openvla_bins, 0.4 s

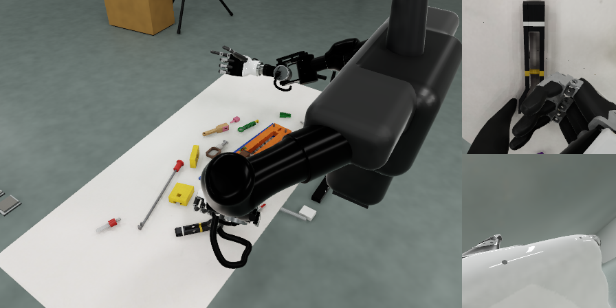R -50 -373 1318, -74 -48 -48, -48 -12 87, 96, tips -34 81 226, -22 195 195, -40 120 158, -60 125 150, -80 130 142. L -49 198 1049, 0 76 65, -25 -63 73, 58, tips 36 106 226, 29 180 206, 41 123 159, 61 128 151, 82 134 144. Camera 841, 0 -76 -65

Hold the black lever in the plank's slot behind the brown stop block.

128 128 128 128 128 128 255 128 128 128 128 128 128 128 128 128 128 128 128 128 128 128 128 128 128 128 128 128 47 128 137 127 130 121 129 128 128 128 128 128 128 128 128 128
